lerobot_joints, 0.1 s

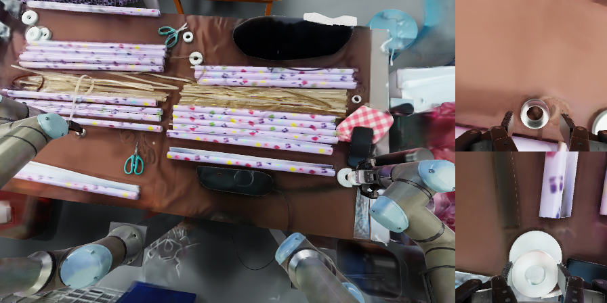R joints 51 -92 136 -134 -90 46, 368 -513 52, 1 1 -100, 100 9 1, 56. L joints 110 -72 113 -133 -90 10, 452 686 42, 0 1 -100, -17 98 1, 59. Camera 309 -55 820, 15 7 -99, 11 -99 -5
{"right_j1.pos": 50.8, "right_j2.pos": -91.8, "right_j3.pos": 135.7, "right_j4.pos": -134.1, "right_j5.pos": -90.3, "right_j6.pos": 46.4, "right_grip.pos": 64, "left_j1.pos": 109.5, "left_j2.pos": -71.5, "left_j3.pos": 113.3, "left_j4.pos": -132.6, "left_j5.pos": -90.5, "left_j6.pos": 10.3, "left_grip.pos": 67}

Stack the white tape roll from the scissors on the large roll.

{"right_j1.pos": 52.0, "right_j2.pos": -90.7, "right_j3.pos": 137.3, "right_j4.pos": -136.7, "right_j5.pos": -90.3, "right_j6.pos": 47.5, "right_grip.pos": 17, "left_j1.pos": 109.4, "left_j2.pos": -69.9, "left_j3.pos": 113.9, "left_j4.pos": -134.6, "left_j5.pos": -90.5, "left_j6.pos": 10.2, "left_grip.pos": 67}
